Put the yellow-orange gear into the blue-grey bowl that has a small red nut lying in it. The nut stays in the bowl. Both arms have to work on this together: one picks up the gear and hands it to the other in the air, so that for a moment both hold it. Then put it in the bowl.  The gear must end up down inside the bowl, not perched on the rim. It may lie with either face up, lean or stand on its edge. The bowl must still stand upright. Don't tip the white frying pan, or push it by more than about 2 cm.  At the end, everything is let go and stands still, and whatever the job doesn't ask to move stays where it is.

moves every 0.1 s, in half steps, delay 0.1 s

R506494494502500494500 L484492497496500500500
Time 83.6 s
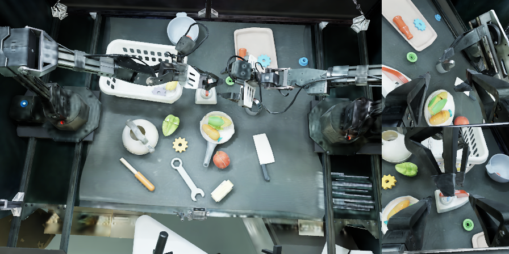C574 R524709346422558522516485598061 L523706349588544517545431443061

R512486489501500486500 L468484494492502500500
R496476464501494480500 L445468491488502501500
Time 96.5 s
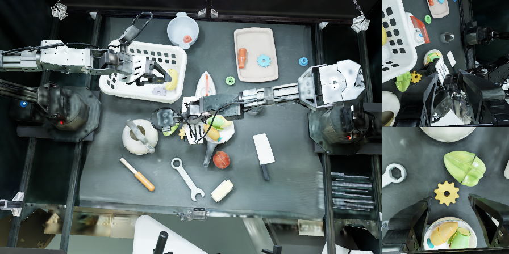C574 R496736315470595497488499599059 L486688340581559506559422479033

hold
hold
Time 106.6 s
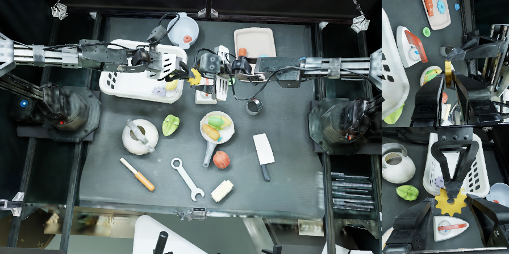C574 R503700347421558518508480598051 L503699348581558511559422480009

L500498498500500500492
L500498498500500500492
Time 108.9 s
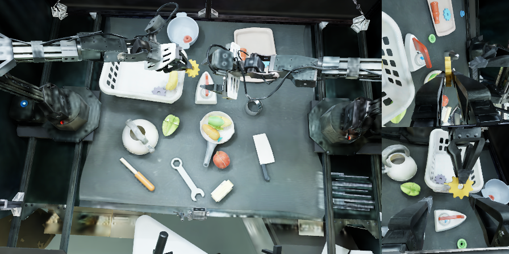C574 R510693346421558519510481598059 L501698356577563512564425485009

R516500493494502496500 L482510583489484523492
R514500495 L487510559491488514492
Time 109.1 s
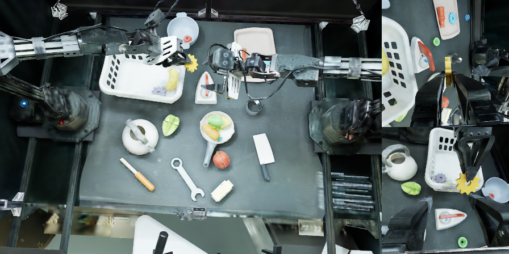C574 R510693346421559519511483598059 L500698361573567513569428489009

R514498495496502498500 L485510559491490514492
R516498495494504498500 L483512565489488519492
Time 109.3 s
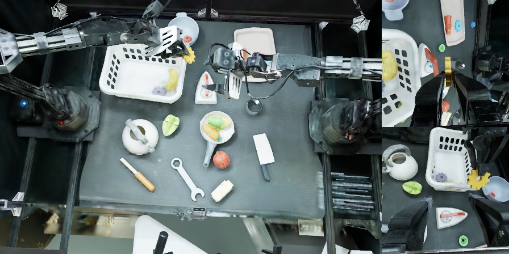C574 R511693346421559519511484598059 L499698367569571514572431494009

R518498495494504496500 L480512583489484523492
R516500497496504496500 L485510559493488516492
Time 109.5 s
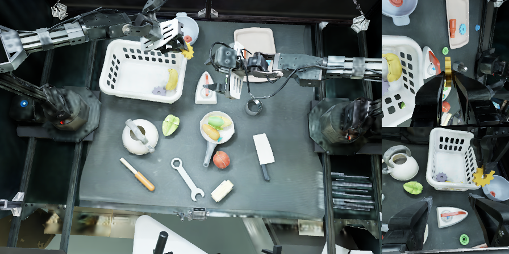C574 R512692345422559519512485598059 L498698372565575514576435498009

R516498497496504498500 L485514557491488516492
R518496495494504498500 L485516565489486521492
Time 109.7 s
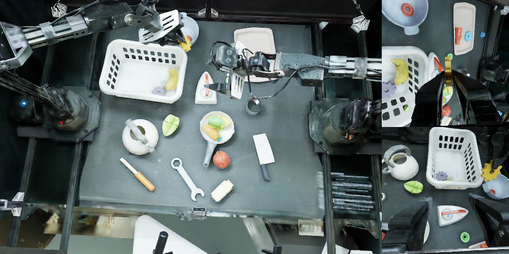C574 R513691345422560519513486598059 L496699378561578515579439502009

R518496493494504496500 L482518577487482523492
R522496493494504496500 L476524581487480525492
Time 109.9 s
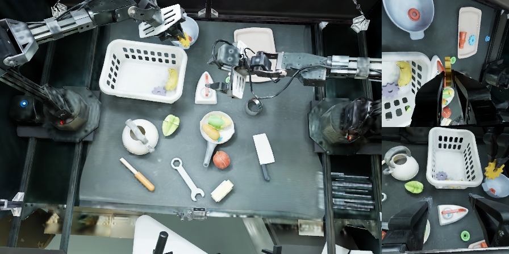C574 R514690345422560519515488598059 L495700383555582515582444506009

R522492493492504496500 L478526581487480525492
R520494493494502496500 L481524565487484523492
